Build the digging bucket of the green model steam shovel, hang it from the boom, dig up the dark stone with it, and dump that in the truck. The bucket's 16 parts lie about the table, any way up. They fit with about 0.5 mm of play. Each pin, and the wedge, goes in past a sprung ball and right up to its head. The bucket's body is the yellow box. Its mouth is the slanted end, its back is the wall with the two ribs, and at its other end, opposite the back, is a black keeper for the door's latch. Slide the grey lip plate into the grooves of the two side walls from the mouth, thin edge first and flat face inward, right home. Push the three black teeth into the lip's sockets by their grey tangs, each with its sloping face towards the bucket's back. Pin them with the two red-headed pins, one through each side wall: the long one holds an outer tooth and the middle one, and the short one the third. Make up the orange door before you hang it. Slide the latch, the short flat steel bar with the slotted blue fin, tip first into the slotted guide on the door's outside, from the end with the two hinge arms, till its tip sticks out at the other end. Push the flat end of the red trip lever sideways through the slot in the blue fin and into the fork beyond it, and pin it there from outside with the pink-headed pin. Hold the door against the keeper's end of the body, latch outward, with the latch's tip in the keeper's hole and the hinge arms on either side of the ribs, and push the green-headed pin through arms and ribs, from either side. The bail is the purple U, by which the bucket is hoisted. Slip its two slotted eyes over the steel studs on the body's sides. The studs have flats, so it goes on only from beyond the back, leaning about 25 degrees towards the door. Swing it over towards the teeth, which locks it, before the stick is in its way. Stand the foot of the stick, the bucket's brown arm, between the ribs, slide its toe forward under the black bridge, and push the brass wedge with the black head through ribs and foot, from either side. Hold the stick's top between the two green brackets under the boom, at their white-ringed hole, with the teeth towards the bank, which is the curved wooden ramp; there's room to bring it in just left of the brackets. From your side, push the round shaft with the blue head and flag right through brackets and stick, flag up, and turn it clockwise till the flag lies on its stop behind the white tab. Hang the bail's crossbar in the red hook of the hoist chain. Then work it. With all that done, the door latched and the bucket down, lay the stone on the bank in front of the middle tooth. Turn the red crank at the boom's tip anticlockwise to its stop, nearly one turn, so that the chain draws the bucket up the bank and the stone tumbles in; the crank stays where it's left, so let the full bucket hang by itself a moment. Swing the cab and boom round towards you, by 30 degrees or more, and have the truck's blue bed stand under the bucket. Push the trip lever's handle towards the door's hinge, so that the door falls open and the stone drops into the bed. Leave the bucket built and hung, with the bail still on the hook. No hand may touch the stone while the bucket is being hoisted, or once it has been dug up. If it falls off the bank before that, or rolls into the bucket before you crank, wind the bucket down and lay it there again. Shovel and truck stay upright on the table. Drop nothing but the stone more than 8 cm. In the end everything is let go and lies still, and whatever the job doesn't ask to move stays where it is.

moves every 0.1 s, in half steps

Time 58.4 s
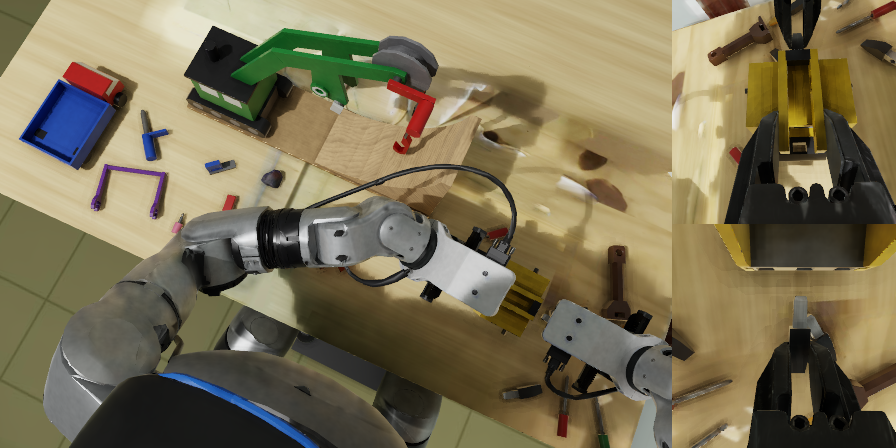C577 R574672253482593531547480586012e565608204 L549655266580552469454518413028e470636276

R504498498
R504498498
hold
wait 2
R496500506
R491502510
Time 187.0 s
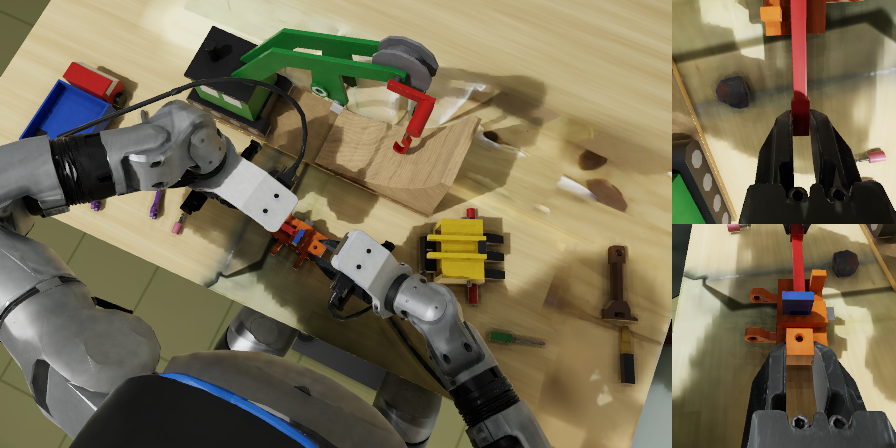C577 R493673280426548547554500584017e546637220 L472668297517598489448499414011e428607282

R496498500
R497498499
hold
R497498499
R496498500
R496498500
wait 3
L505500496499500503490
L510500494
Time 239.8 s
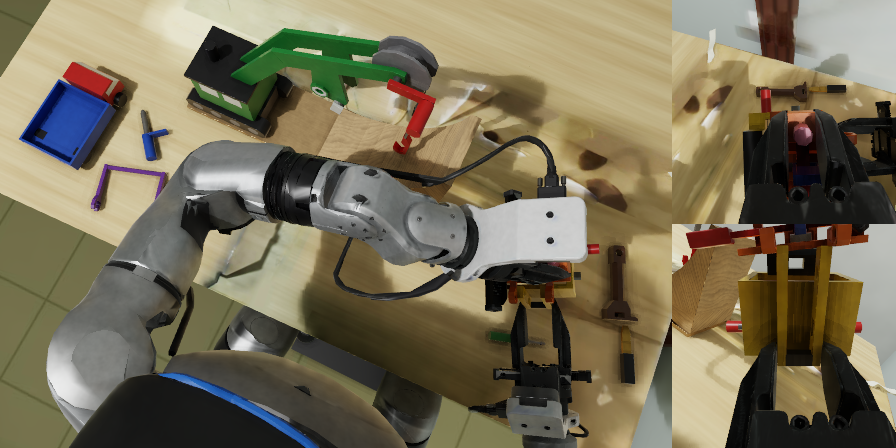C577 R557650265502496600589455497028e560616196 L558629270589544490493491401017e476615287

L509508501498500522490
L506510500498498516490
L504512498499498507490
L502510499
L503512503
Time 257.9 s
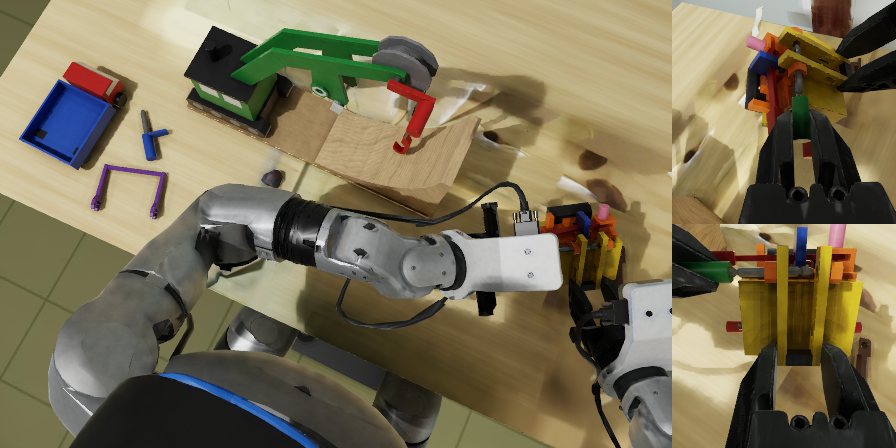C577 R571652269495561579599492512028e564592200 L558643275589542516512511401010e476627281

L518492501
L518492501
L518490501
L519490503
R494498502 L519488503
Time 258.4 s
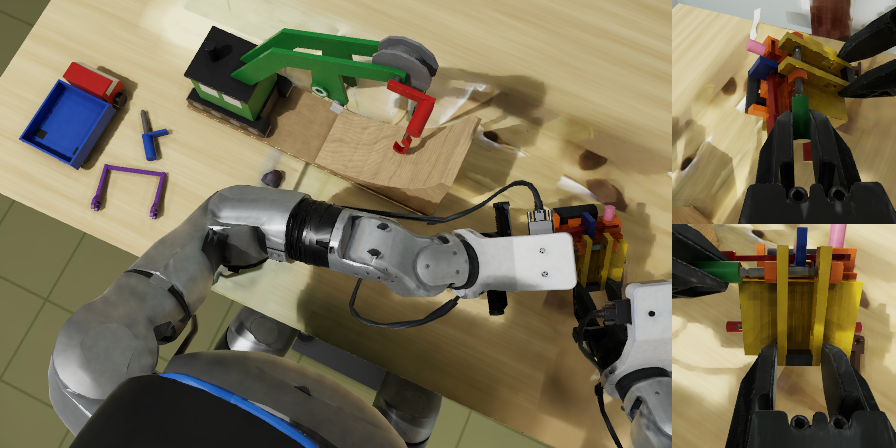C577 R572653269498561579599491510028e564592200 L561643275589543515512511401010e479626280

R490498502 L519486503500502494490
R488498503 L519484503501502491490
R486498504 L519482503501500491490
R484498504502494504490 L520480502502500490490
R482498503502494506490 L521476504502502490490
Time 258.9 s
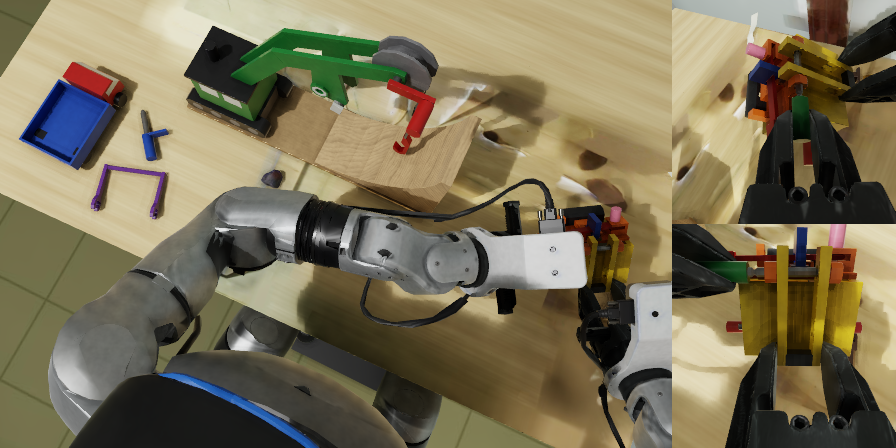C577 R574653268500561579599489508028e564592200 L563643275590542514510511401011e480625280

R480498504502494506490 L519474503502502488490
R478498505502492506490 L514476503500500489490
R477500503500492506490 L512478502501500491490
R477502503500492506490 L510478502501500491490
R477502503500492506490 L509480501501500491490
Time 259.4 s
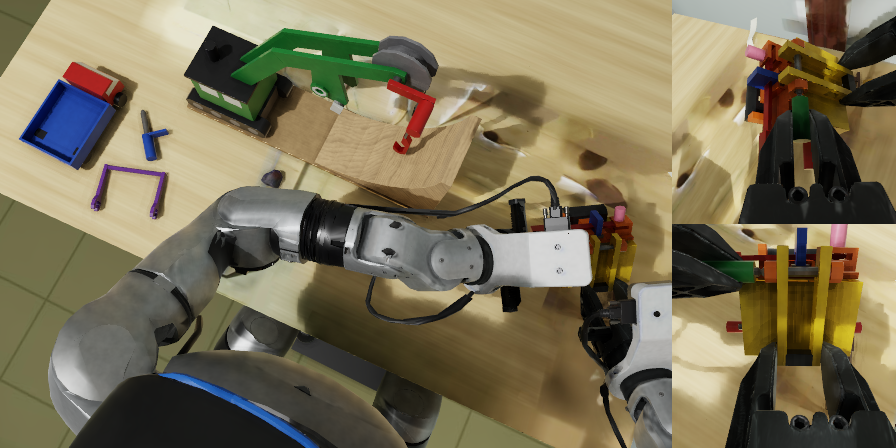C577 R574652268501561579599488508028e564592200 L565642275590541513509511401011e481625280

R477502503500492506490 L503482501500498494490
R477502503500492506490 L498486501500496496490
R477502503501492508490 L496488502
R479502502500492506490 L494490500499496498490
R482502503500494506490 L492494501
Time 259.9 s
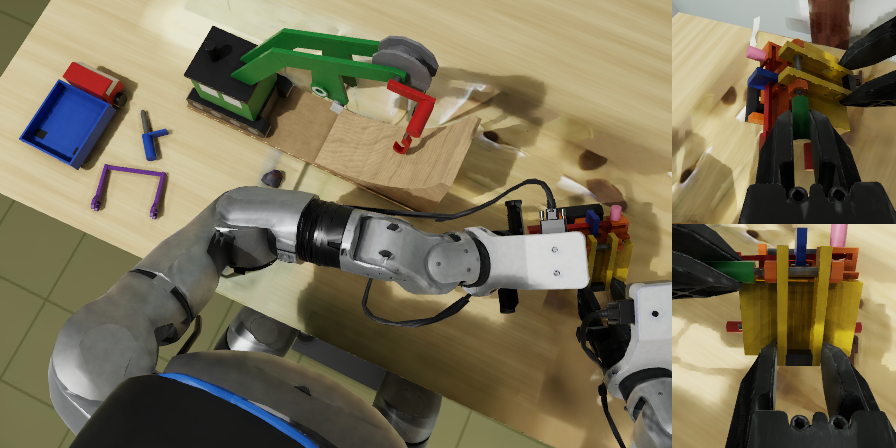C577 R573652269499561579599490509028e564592200 L563642275590541515511512401011e480625280

R484502502500494506490 L492494501497496499490
R486502502 L496494502
R488500503 L499494503
R490500502 L501494502
R490500502 L501494502
R490500502 L501494502
R490500502 L501494502
R490500502 L501494502
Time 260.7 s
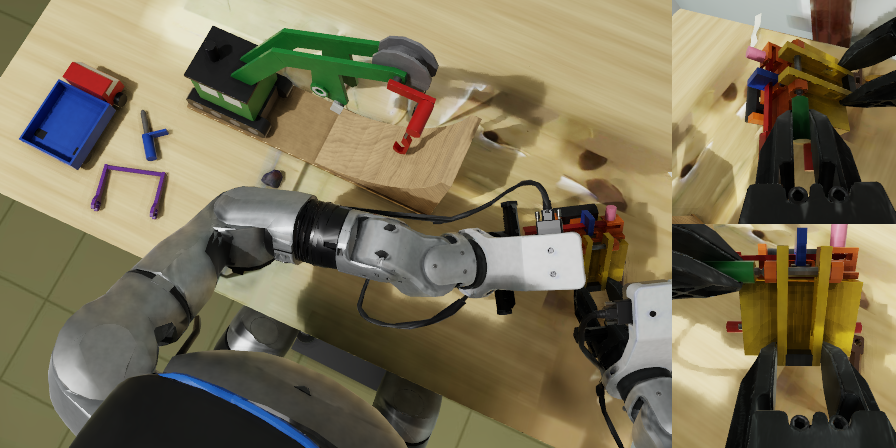C577 R572652269497561579599491510028e564592200 L563642275590542516512512401011e480626280

R490500502 L501494502
R490500502 L501494502
R490500502 L501494502
R492500501 L501494502
R492500501 L503494501
R492500501 L503496501
R492502501 L503496501
R492502501 L506492500500502496490
R492502501 L513490499501504491490
R492502501 L517486499502506488490
R490502502 L519484499501506487490
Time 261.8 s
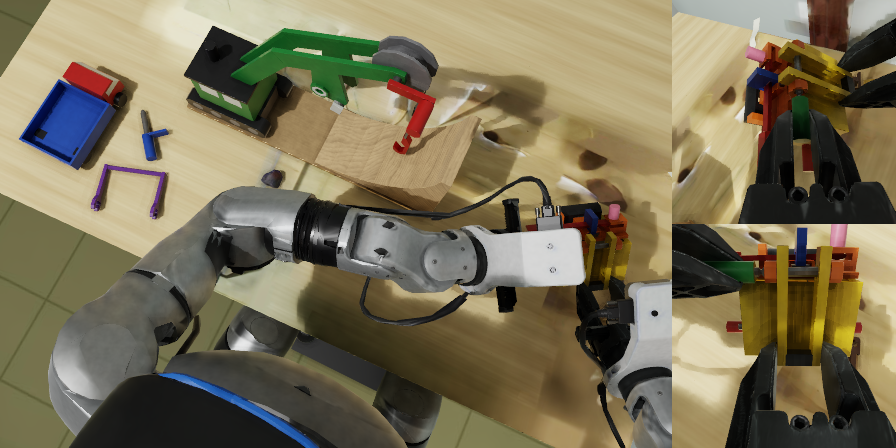C577 R573652269499561580599490509028e564592200 L563642276591540514511510401011e480626280

R487502501 L518482497502506488490
R485502500500496504490 L518482497502504488490
R480504500500494504490 L520482496502504490490
R478504500499494507490 L523480497501502493490
R474506500499492509490 L518482497501502493490
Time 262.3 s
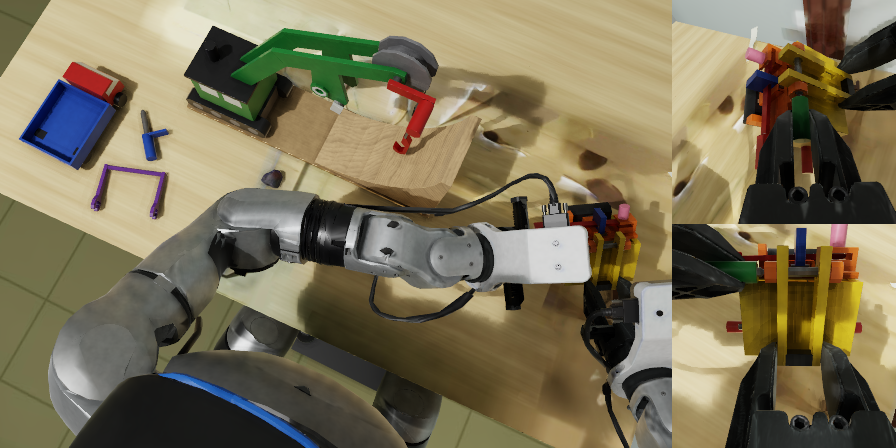C577 R575652269502561580599487507028e564592200 L566642276592538512509510401011e481625279

R472506501499492509490 L512482497501502493490
R470504502499490509490 L509482496501502493490
R472506501499490509490 L507482497501502493490
R472506501499490509490 L503486497502500495490
R472506501499490509490 L497490499501498497490
R472506501499492509490 L499490498
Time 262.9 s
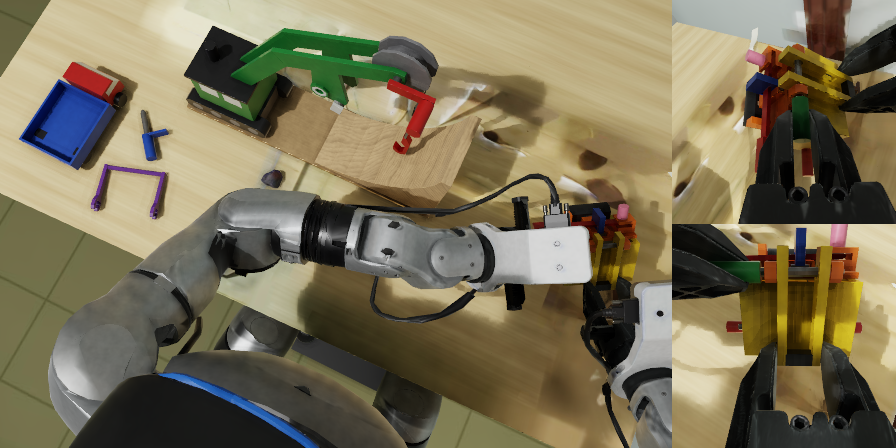C577 R574652269501560580599488507028e564592200 L566641276592537513510510401011e481625279

R474506500499492507490 L495494498502498499490
R477506501499492507490 L493496499500498500490
R477506501499492507490 L495496498
R480506500498494505490 L493500499501498502490
R485506500500494504490 L491502499499498503490
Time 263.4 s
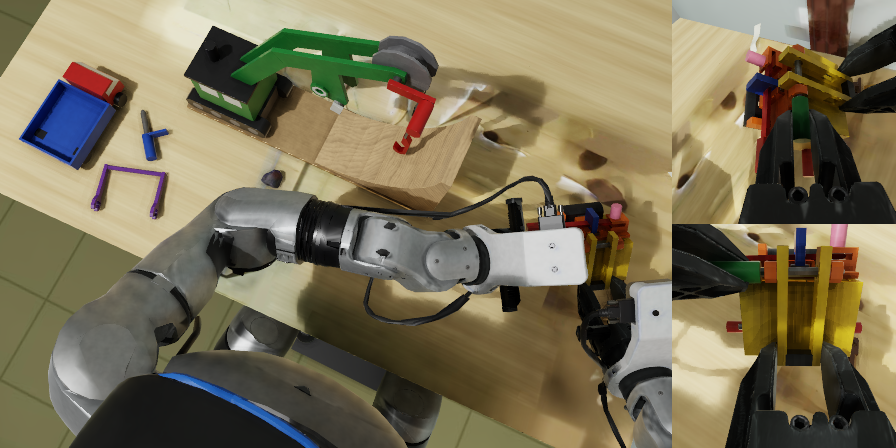C577 R573652269499561580599490509028e564592200 L564642276591538514511510401010e480626280

R485506500500496504490 L493502499
R489504500
R491502499
R491502499
R491504499
R491504499
R491502499
R491504499
R491502499
R491504499 L506496498501502497490
R491502499 L512492497501504493490
R492504497 L516488496501506491490
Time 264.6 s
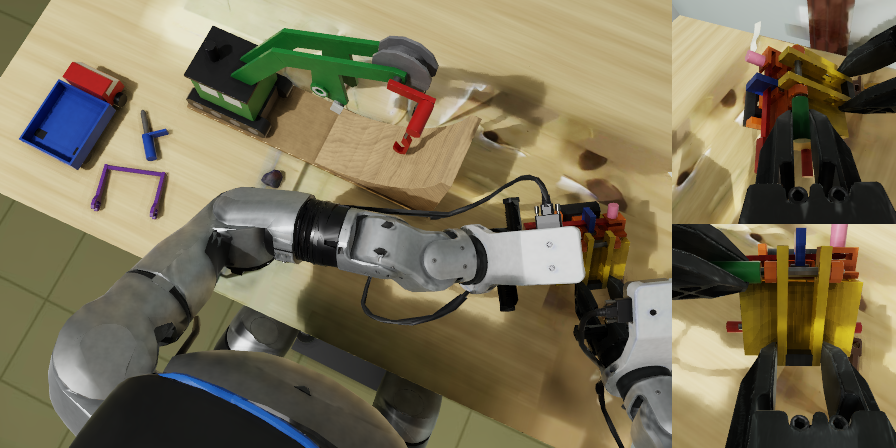C577 R573652269499560580599490509028e564592200 L564642276591538514511510401010e480626280

R490504498 L519484494502506488490
R487504499500494504490 L519482494502506488490
R485504500500494504490 L520480496502504488490
R480504500499494507490 L520478496502504488490
R477504501499492507490 L520476496502504490490
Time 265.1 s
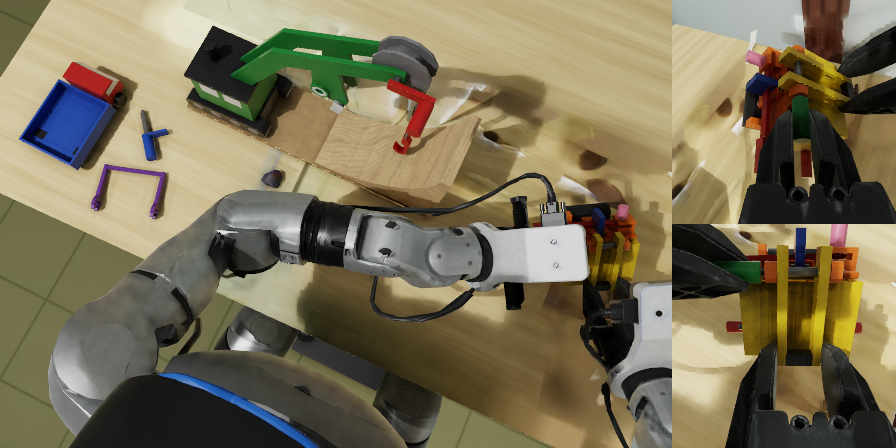C577 R575652269502561580599488507028e564592200 L566642276593536511509509401010e481626279

R474504500499492509490 L517478495502504490490
R470506502499490509490 L514478496503502492490
R470506502499490509490 L511478495503502492490
R470506502499490509490 L509480496503502492490
R470506502499490509490 L502484495504500494490
R470506502499490509490 L497488497503498497490
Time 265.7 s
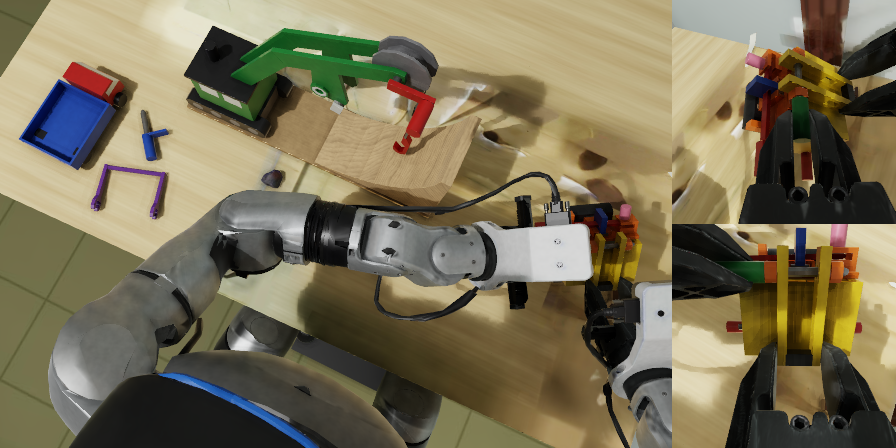C577 R575652269502560580599488507028e564591200 L567641276593535511509509401010e481626279

R470506502499490509490 L497488497
R474508500499492509490 L494492496502498499490
R476508499499492507490 L492494497
R478506500499492507490 L492496497500498500490
R482506499498494505490 L492498497498498501490
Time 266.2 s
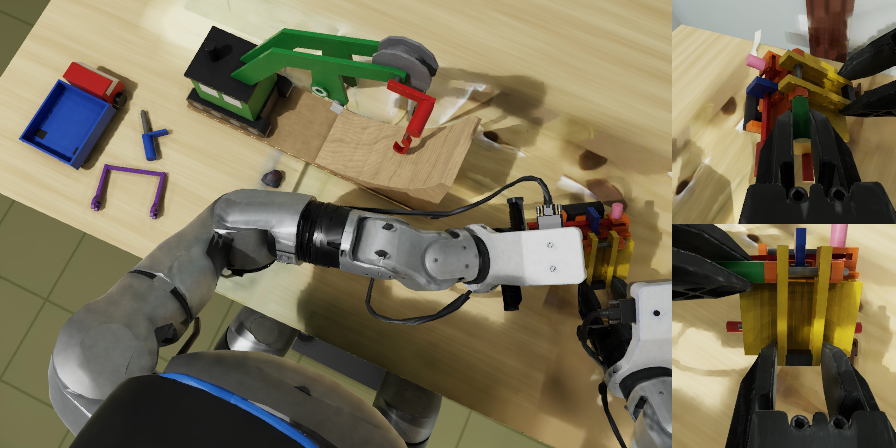C577 R573652269499560580599490509028e564592200 L565641276592536514511510401010e480626280

R484506498498496505490 L490502498499498503490
R487506499 L491502499499498503490
R489506500 L493502499
R493506499
R493504499
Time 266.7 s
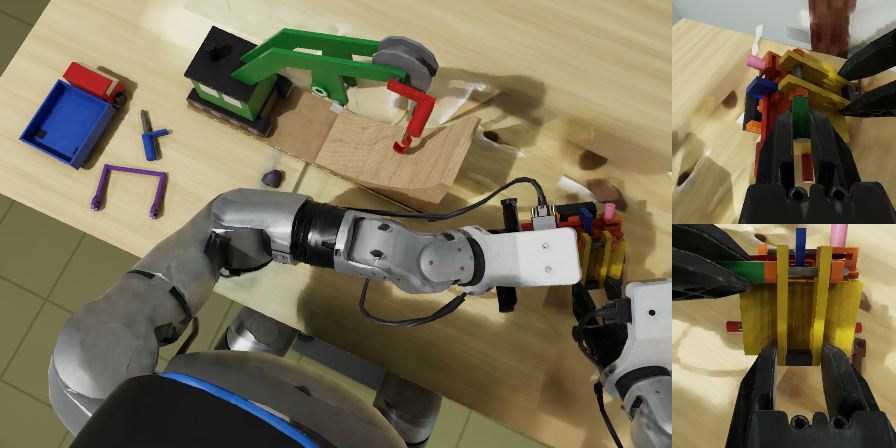C577 R571652269497561580599491511028e564592200 L563641276592537515512510401010e479627280

R496504500
R496504500
R497504499
R496504500
R497504499
R497504499
R497502499
R497502499
R497502499
R497502499
R497502499
R497504499
R497502499
R497502499
R497502499
R497502499
R497502499
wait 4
L484492498500500500514
L465486495500500500511
L444484495500496500508
R518496501501506493490 L428498500500494504500
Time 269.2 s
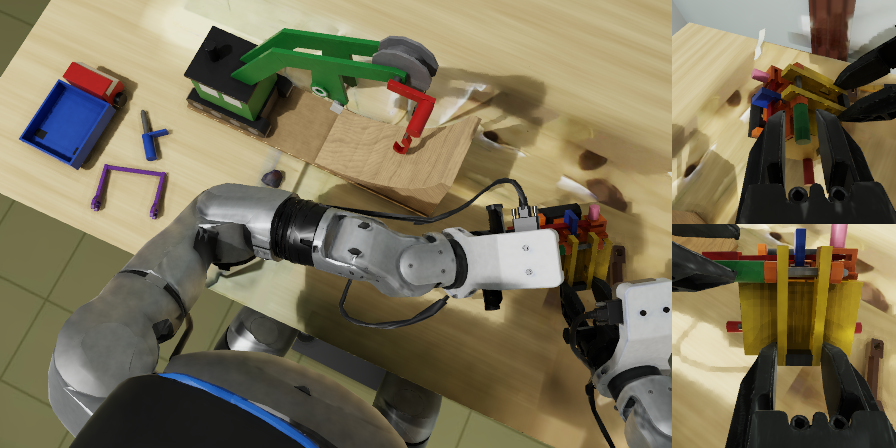C577 R568653269492561579599495514028e564592200 L557638275592535516514509401021e474628281

R516496502502504495490 L421508509498488505500
R512496502 L418516517498484505500
R509496501 L422522522496482506500
R507496501 L421522524498484505500
R505496502 L421522524498484505500
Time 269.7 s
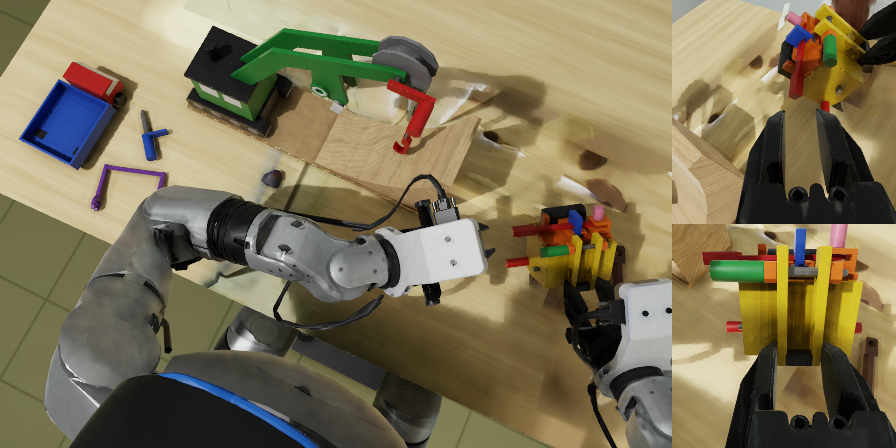C577 R569653269494561579599494513028e564592200 L540641279589537526525507403021e459632282

R505496502 L421522524498482505500
R497496477495492493490 L425520523497482503500
R487496453487484490490 L421520524495482504500
R481498439484480487490 L424522525497482503500
R475498452483478490490 L423520524497482503500e424496469
